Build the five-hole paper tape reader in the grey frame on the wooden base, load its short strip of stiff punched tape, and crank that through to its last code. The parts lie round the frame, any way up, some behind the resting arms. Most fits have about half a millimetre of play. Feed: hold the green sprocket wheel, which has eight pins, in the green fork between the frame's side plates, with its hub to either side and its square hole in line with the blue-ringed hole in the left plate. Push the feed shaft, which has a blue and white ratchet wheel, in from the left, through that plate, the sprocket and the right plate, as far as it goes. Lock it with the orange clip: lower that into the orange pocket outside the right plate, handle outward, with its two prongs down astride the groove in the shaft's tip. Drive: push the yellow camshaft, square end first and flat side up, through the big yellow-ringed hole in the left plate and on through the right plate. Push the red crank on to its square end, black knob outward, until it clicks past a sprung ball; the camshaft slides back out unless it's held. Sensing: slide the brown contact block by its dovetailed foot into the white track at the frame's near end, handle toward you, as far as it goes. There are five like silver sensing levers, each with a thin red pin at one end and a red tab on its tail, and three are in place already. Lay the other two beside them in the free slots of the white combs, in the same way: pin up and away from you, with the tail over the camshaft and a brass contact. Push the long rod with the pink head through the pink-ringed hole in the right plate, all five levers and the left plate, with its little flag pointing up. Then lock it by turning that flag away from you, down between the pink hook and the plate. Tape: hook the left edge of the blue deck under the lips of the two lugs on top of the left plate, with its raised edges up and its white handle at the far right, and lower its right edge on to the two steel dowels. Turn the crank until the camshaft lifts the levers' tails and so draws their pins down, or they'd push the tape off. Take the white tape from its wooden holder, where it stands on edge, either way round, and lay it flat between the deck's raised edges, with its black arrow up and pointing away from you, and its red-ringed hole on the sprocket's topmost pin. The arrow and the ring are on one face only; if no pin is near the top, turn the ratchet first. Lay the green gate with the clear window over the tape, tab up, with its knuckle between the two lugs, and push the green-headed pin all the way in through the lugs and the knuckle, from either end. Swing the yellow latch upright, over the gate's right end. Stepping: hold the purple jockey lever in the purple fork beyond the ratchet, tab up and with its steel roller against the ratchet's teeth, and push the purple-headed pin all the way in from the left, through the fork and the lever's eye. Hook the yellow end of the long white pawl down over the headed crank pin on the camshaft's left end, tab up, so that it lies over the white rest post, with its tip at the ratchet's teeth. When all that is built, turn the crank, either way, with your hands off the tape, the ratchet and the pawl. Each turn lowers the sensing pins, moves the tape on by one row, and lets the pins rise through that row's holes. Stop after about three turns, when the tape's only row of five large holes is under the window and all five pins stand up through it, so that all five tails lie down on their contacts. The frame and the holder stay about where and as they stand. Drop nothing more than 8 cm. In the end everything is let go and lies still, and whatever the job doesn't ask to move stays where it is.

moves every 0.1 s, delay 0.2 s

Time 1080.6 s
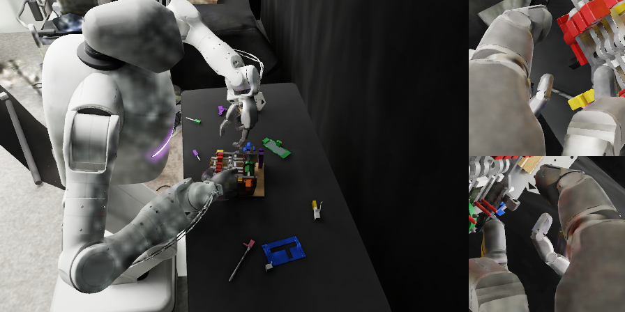C546 R490724443483561577402479495038e420682342 L496715479437572473577555467047e453643558

R501504487502498504500
R501504487503498505500
R500504487503498506500
R501504487503498506500
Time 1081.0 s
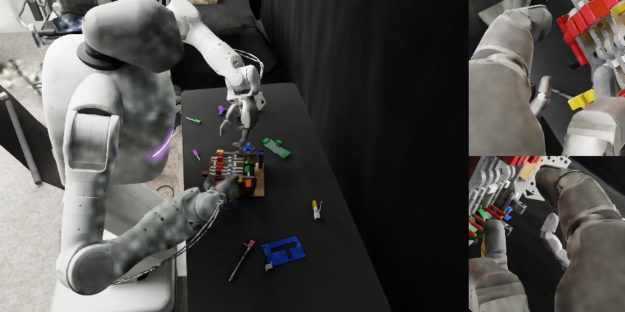C546 R490726437476557579404472491038e421679339 L496715479437572473577555467047e453643558

R501504487503498506500
R501504488502499506500
R501504488503499506500
R500505488504500507500
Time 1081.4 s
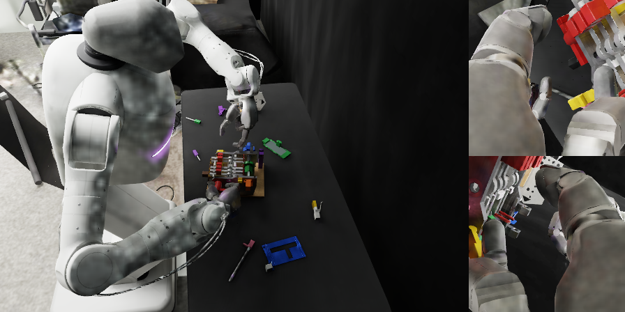C546 R490728432469551580408463487038e422677338 L496715479437572473577555467047e453643558

R500505488503501508500
R500506488503500508500
R500507488504502508500
R500507490505504509500
